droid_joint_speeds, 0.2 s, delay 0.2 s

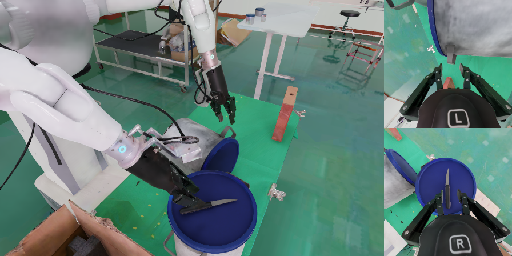R joints 121 -62 -112 47 -55 -47 49, 638 -123 315, 44 40 -80, 74 -67 7, 44. L joints -117 58 92 -73 103 77 -31, 539 266 277, 32 6 -94, -93 20 -30, 53. Camera 817 -427 841, -42 65 -64, 84 54 0

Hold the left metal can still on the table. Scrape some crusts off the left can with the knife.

[-0.23, -0.18, 0.04, -0.23, 0.01, 0.12, -0.08, 0.54, 0.22, 0.08, 0.02, 0.30, 0.10, -0.22, 0.16, 0.46]
